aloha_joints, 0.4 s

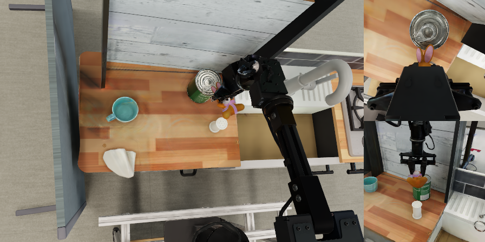R joints 5 10 11 2 68 -27, 324 24 133, 2 2 -100, 50 -87 -1, 17. Camera 126 266 710, 21 -24 -95, 4 -97 26
[0.084, 0.174, 0.193, 0.027, 1.194, -0.467, 0.35]

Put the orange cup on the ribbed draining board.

[-0.259, 0.329, 0.132, 0.028, 1.107, -1.024, 0.00]
